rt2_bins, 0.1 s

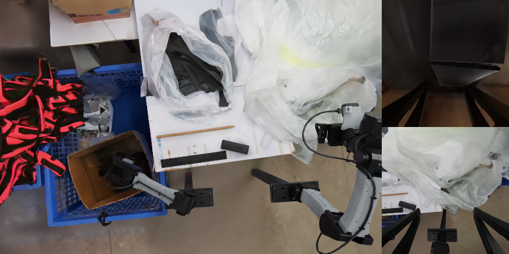R 274 -268 1062, 43 3 -90, 1 -100 -3, 98. L 143 508 310, 1 -11 -99, 96 29 -2, 65. Camera 258 215 2019, 4 -1 -100, -6 -100 1

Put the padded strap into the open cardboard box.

0 128 128 128 128 128 128 0 128 128 129 128 128 128 87
